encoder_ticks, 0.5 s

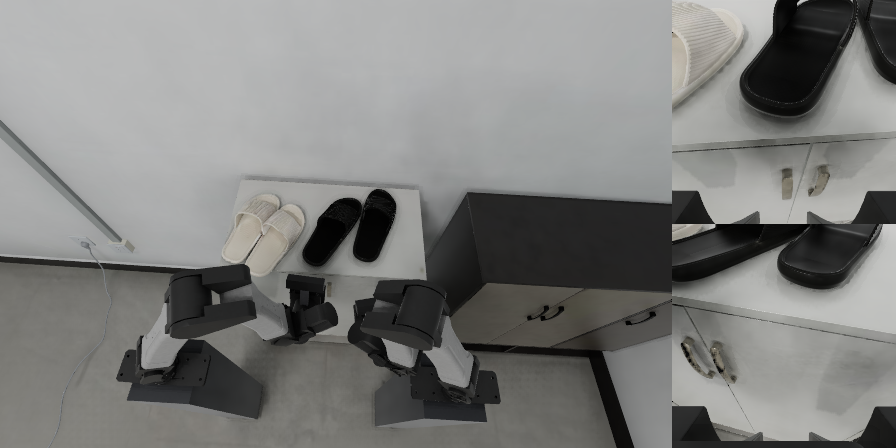R joints 70 122 11 64 47 38, 183 -141 -52, 84 18 -51, 22 -98 1, 38. L joints -72 124 47 20 -52 -51, 219 19 -40, 85 -8 -52, -8 -100 1, 40. Camera -112 -47 908, 52 1 -85, 5 -100 2
2845,3438,2174,2772,2579,2476,38,1228,3458,2579,2273,1458,1463,40

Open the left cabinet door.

2859,3484,2151,2806,2591,2515,40,1197,3555,2588,2331,1421,1432,39
